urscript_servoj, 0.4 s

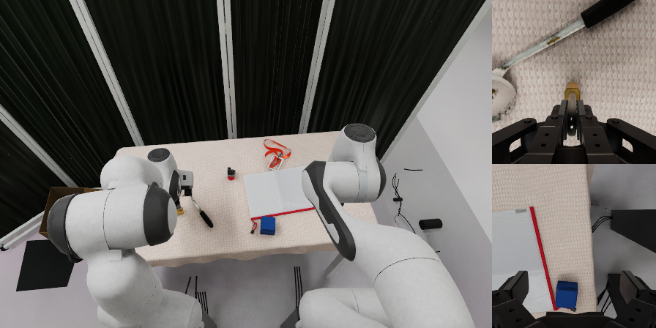R joints -1 -41 0 -153 -1 113 45, 334 -252 314, 1 -2 -100, -100 -1 -1, 85. L joints -10 6 15 -150 -1 154 44, 426 293 79, -3 1 -100, -99 -12 3, 8. Camera -105 11 1156, 56 0 -83, 0 -100 0
servoj([-0.0115, -0.7079, 0.0082, -2.6719, -0.0124, 1.9769, 0.7844]) # right
rq_move(0) # right
servoj([-0.1701, 0.0976, 0.2534, -2.6147, -0.0169, 2.6801, 0.7646]) # left
rq_move(231) # left

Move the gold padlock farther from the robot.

servoj([-0.1651, 0.1001, 0.2491, -2.6245, -0.0773, 2.7214, 0.8309]) # left
rq_move(254) # left
